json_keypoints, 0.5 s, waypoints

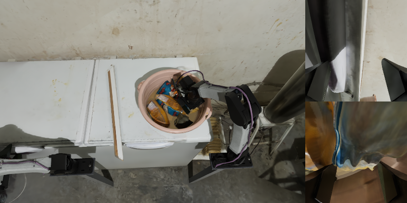R 306 -247 363, 21 -4 -98, 52 -84 14, 73. L 114 762 310, 95 27 -16, 17 1 99, 87. Camera -172 21 1338, 48 -3 -88, -4 -100 1
{"right": {"points": [281.6, -242.6, 480.4, 281.9, -208.4, 356.3, 330.6, -286.3, 369.7]}, "left": {"points": [0.2, 729.8, 330.0, 123.1, 762.3, 363.0, 105.3, 761.0, 257.5]}}

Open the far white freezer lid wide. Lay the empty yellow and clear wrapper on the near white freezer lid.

{"right": {"points": [278.2, -234.2, 539.5, 291.6, -217.0, 418.7, 319.3, -260.5, 426.8]}, "left": {"points": [4.2, 728.1, 381.3, 127.0, 761.3, 414.3, 109.6, 758.3, 308.8]}}
